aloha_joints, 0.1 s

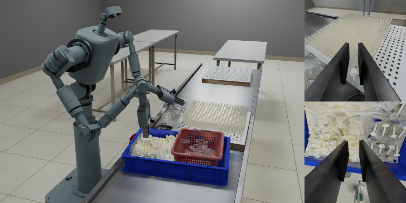R joints 154 -78 -105 -100 33 130 14, 418 -243 140, 4 11 -99, 23 -97 -10, 17. L joints -129 -102 165 -93 54 120 -77, 503 168 191, 70 52 -48, 54 -83 -12, 14. Camera 973 -1678 889, -32 88 -34, 94 34 0
[-2.247, -1.777, 2.873, -1.620, 0.936, 2.102, -1.351, 0.16, 2.686, -1.370, -1.827, -1.737, 0.572, 2.275, 0.253, 0.20]

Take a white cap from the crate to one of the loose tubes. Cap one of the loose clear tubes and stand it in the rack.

[-2.167, -1.782, 2.880, -1.415, 1.182, 2.049, -1.525, 0.00, 2.647, -1.280, -1.829, -1.752, 0.574, 2.281, 0.204, 0.20]
